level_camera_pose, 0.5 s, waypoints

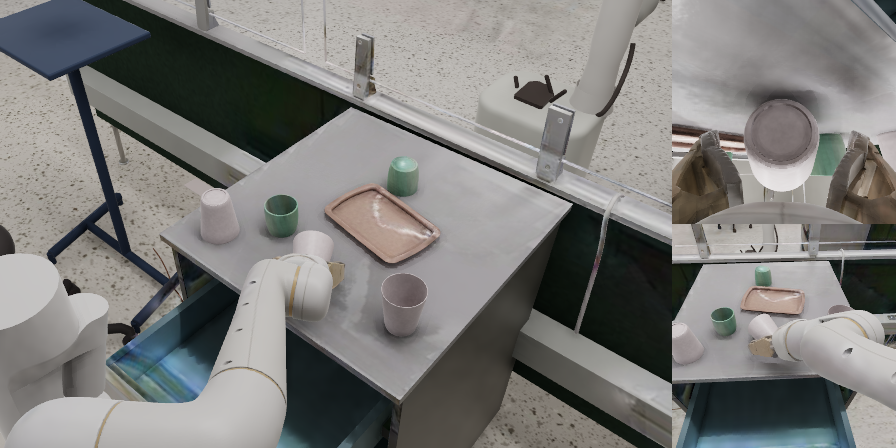R -47 883 853, 7 64 76, -100 0 9, 113. Camera 914, 0 67 74, 100 0 0
R488721463507564576400500509113

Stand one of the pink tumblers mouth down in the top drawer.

R488722464506564576400500509027
